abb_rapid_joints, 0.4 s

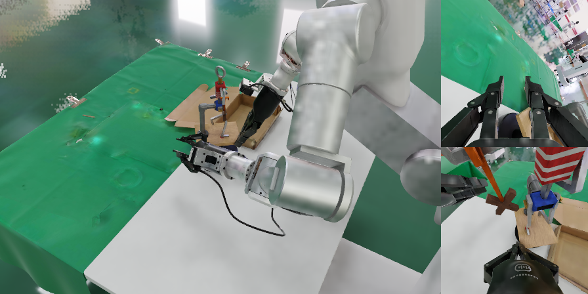R joints 26 24 -147 115 13 -71 124, 284 12 128, 34 33 -88, 47 -87 -15, 0. L joints 2 -53 138 -98 98 37 82, 392 196 210, 90 -26 -35, 8 -68 72, 31. Camera -159 901 1033, 37 -63 -68, -86 -50 0
T_ROB_R: MoveAbsJ [25.6,24.5,-147.0,114.9,12.7,-70.7,124.5], vmax, fine, tool0;
T_ROB_R: g_MoveTo 0.0;
T_ROB_L: MoveAbsJ [2.1,-53.0,137.8,-97.7,97.6,37.1,81.6], vmax, fine, tool0;
T_ROB_L: g_MoveTo 31.3;

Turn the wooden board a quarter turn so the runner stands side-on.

T_ROB_R: MoveAbsJ [26.9,28.9,-144.6,117.2,18.0,-73.1,123.3], vmax, fine, tool0;
T_ROB_L: g_MoveTo 29.8;
